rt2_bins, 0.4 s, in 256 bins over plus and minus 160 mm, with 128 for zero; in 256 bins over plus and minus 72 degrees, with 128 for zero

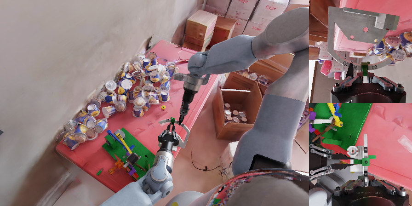R 296 -372 159, -9 50 -86, 29 -82 -50, 8. L 321 -338 176, 34 -91 -25, 93 36 -5, 11. Camera 149 61 906, 34 -50 -80, -82 -57 0

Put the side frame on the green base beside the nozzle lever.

0 128 128 128 128 128 128 255 129 128 128 128 128 128 255
